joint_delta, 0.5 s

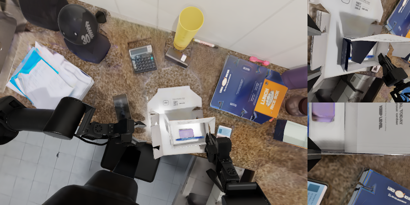R joints 55 -49 -32 -144 -44 60 3, 266 -359 71, 49 11 -86, 43 -90 12, 2. L joints -25 48 -58 -141 77 53 16, 200 -48 137, 5 -78 -63, -88 -33 34, 59. Camera 337 -51 724, 1 0 -100, 29 -96 0

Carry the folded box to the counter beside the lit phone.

R500493426525456512583498 L500500500500500500500501
